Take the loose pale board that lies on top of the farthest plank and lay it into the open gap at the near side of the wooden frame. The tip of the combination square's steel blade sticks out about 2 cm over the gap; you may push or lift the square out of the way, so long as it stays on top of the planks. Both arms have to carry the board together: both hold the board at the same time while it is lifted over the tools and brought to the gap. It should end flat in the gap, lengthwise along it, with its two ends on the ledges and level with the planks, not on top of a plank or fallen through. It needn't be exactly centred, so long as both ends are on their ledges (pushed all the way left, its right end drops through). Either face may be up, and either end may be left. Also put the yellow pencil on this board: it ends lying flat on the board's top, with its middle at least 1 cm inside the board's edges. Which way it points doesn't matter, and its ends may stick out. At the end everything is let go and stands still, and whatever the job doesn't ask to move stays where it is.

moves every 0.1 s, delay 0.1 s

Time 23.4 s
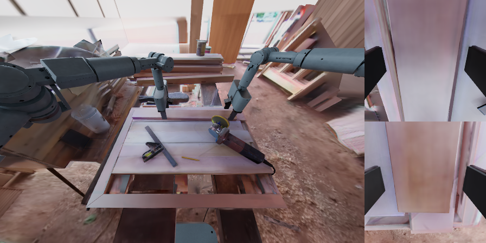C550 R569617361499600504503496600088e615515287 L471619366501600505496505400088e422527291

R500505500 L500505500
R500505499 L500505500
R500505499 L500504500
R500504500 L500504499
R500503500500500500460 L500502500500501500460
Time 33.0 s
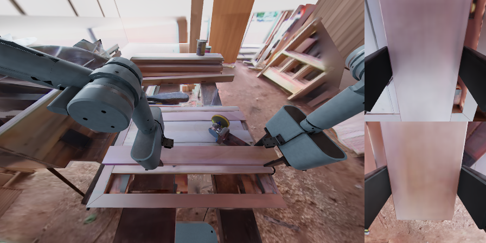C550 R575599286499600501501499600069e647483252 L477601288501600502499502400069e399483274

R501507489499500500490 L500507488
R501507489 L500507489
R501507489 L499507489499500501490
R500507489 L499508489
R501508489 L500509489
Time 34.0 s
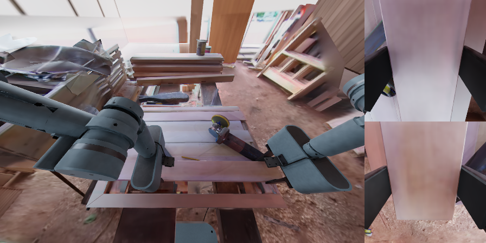C550 R575607275499600500501500600069e647483252 L477609276501600501499501400069e404482274

R501508493 L500508493
R500507493 L500507493
R500506494e494495501 L499506494
R501505496e494495500 L499505495
R501504496 L500505497
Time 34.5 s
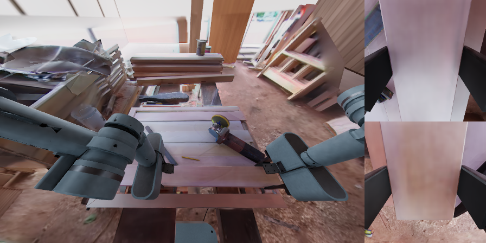C550 R575611271499600500501500600069e645483253 L477613273501600501499501400069e405484274

R501505497 L500505497
R500505498 L499505497
R500505498 L499505498
R501505498 L500504498
R501504498 L500504498
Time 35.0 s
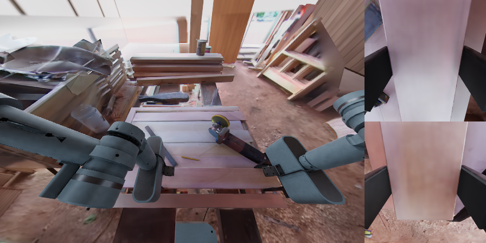C550 R575614270499600501501499600069e644482254 L477615272501600501499501400069e407484275

R500503498 L499504499e498504503
R500503498 L499503499e498505503
R500502499 L500503498
R501502499 L500502498
R501502499e495495500 L500502499
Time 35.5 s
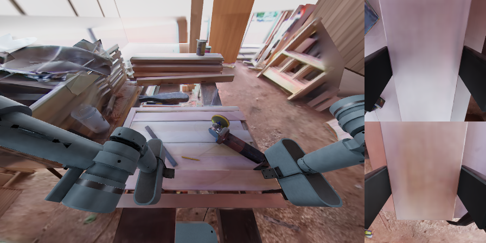C550 R575616269499600500501500600069e643483255 L477617271501600501499501400069e407486276

R500502499e494495500 L500502499
R501502499 L499502499
R500502499 L499502499
R500502499 L500502499
R500502499
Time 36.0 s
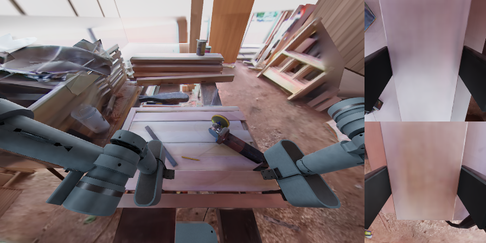C550 R575617269499600500501500600069e642482256 L477618270501600501499501400069e408486276

R500502499 L500502499
R501502499 L500502499e498504503
R501502499 L499502499e497504503
R500501499 L499502499
L500501499
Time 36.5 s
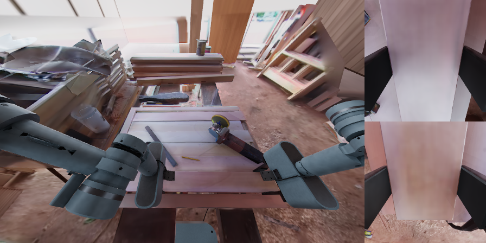C550 R575618268499600500501500600069e641482256 L477619269501600501499501400069e408487277

Re495496499
Re495496499
hold
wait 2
R500502500 L500502499
R500504501 L500503498
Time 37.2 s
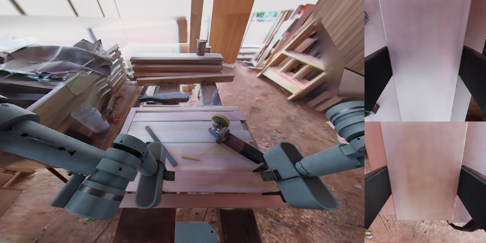C550 R575618268499600500501500600069e640482256 L477620269501600501499501400069e408487277

R500503501 L499503498
R500503500 L499503499
R500504500 L500503500
R500503500 L500503500
R501503500 L500503500e497505504
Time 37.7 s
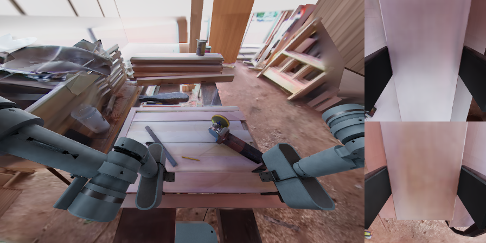C550 R575620268499600500501500600069e639482258 L477622269501600501499501400069e409488277

R500502500 L500502500e496505504
R500502500 L500502500
R500502501 L500502501
R500501501 L500502501
R500501502 L500502501
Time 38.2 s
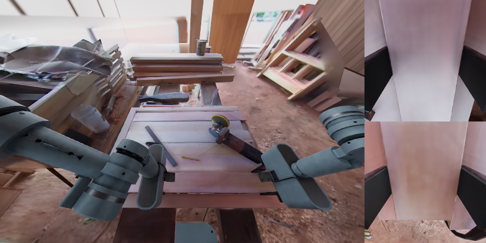C550 R575621268499600500501500600069e638482259 L477623269501600501499501400069e409490279

R500502501 L500502501
R500502500e494496501 L500502500
R500502500e494496500 L500502500
R501502500
R500502500 L500502500e496505503
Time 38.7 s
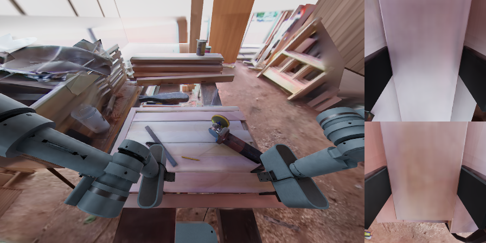C550 R575623268499600500501500600069e637482259 L477624269501600501499501400069e409491279

R500502500 L500502500e496506504
R501502500 L500502499
hold
hold
hold
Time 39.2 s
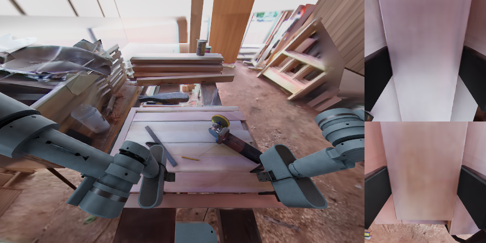C550 R575623269499600500500500600069e637482260 L477625269501600501499501400069e409492280

hold
R500500500499500500514 L500500500500500500514
R500500500499500500509 L500500500500500500509
R499500500500500500505
R500500500500500500500 B500500500
R500500500
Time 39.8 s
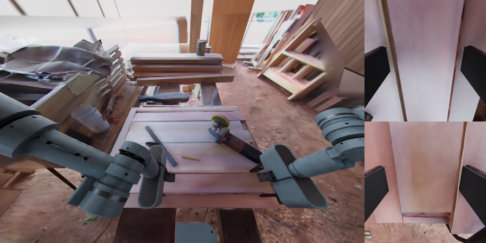C550 R575623269499600500501500600079e637482260 L477625269501600501499501400079e409492280

R500501503
hold
hold
hold
R500494500 L500494500
R500488500 L500488500
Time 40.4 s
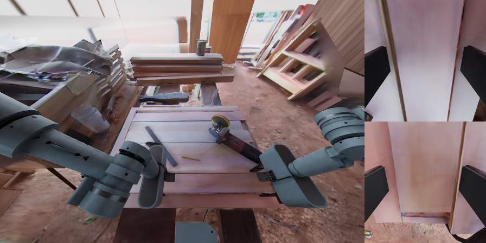C550 R576623268500600499500501600079e637482259 L477625269500600501499501400079e409492280

R499486501501500500500 L501486500
R499486500 L500485500
R500486500 L500485500
R500486501 L501486501
R499487501 L501488501e490500500
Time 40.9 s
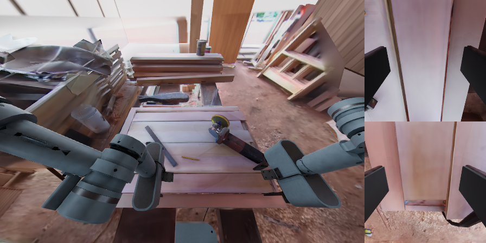C550 R576615269500600500500500600079e639479255 L476617268500600501499501400079e406489278

R499494501 L501494500e493503502
Re497496498
Re497496498
hold
hold
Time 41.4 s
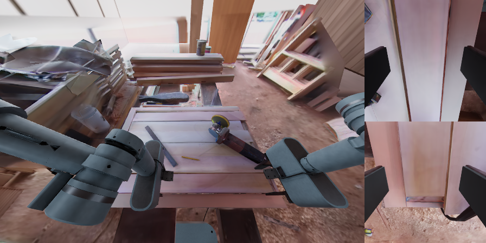C550 R575614269499600500500500600079e640478253 L476615268500600501498501400079e405490279

hold
L504500504500501499500e500503502
L515500514500503499500e506510506
L528501524501506500500e517518510
L537502531501507500500e524524512
L543503533501508500500e528529512
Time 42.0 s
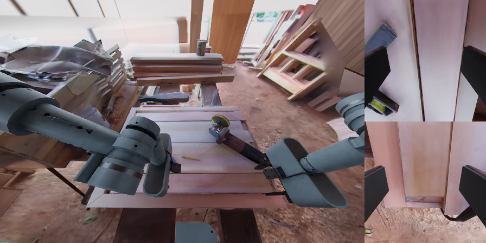C550 R575614269499600500500500600079e640478253 L487615279501600502492502400079e410497282

L544504533500508500500e530532511
L540504529499507500500e528532509
L534505522498506500500e525529506
L526504515498504500500e521523504
L515503509499503500500e512514502
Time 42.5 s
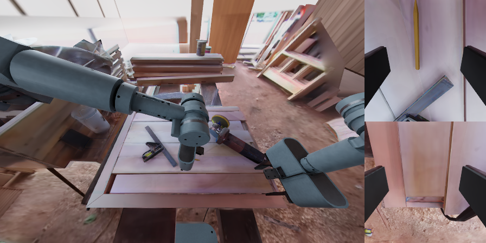C550 R575614269499600500500500600079e640478253 L505617293500600501481501402079e422510286

L506502503e505506501
hold
hold
hold
hold
L500502500500500500460
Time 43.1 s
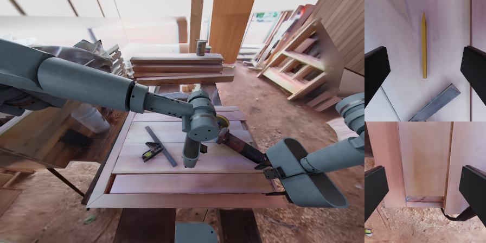C550 R575614269499600500500500600079e640478253 L507617294500600500479501402079e424513287

L500505500500500500460
L501506500500500500469
L500505500500499500487
L500505500500499500494
L500504501
